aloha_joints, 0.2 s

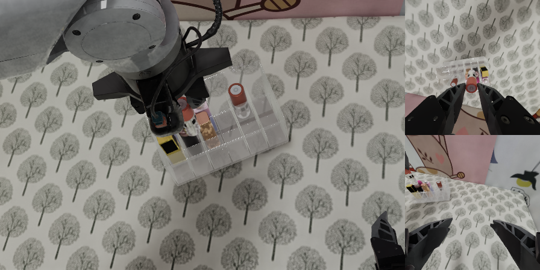R joints -117 -78 123 -135 -2 50 48, 363 -304 132, 79 20 -58, 27 -96 2, 79. L joints -39 -104 61 -75 -43 -21 -47, 475 -22 164, 13 5 -99, -30 95 1, 21. Camera 170 -217 713, 42 26 -87, 14 -97 -21
[-0.682, -1.807, 1.073, -1.309, -0.759, -0.373, -0.825, 0.27, -2.041, -1.364, 2.151, -2.353, -0.043, 0.874, 0.829, 1.00]

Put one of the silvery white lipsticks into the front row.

[-0.689, -1.792, 1.065, -1.356, -0.853, -0.236, -0.849, 0.00, -2.041, -1.364, 2.151, -2.353, -0.043, 0.874, 0.829, 1.00]
